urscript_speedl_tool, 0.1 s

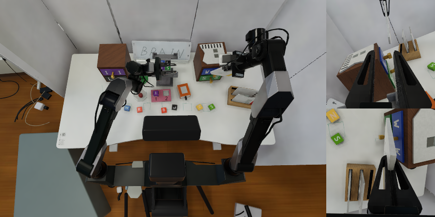R 285 711 425, -35 90 25, 5 -25 97, 5. L 46 741 447, 98 -21 -6, 4 43 -90, 28. Camera 983, 0 95 32, 100 0 0

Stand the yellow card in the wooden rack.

speedl(in_tool([-0.128, -0.006, 0.026, 0.18, -0.21, 0.13]), a=5) # right
rq_move(255) # right
speedl(in_tool([0.000, 0.000, 0.000, 0.00, 0.00, 0.00]), a=5) # left
rq_move(181) # left
